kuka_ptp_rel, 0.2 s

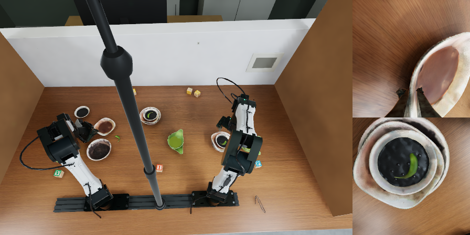R joints -20 96 77 -70 0 19, 281 -352 144, 0 0 -100, -63 -77 0, 100. L joints 32 117 67 -25 37 -23, 387 375 23, 49 -40 -78, 61 -49 63, 7. Camera -175 -49 995, 55 -4 -83, -4 -100 2

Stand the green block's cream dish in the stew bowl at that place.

R: GRIP(100.5)
L: PTP_REL {A1 -0.06, A2 -2.40, A3 1.07, A4 -0.45, A5 -0.32, A6 -0.21}
L: GRIP(0.0)
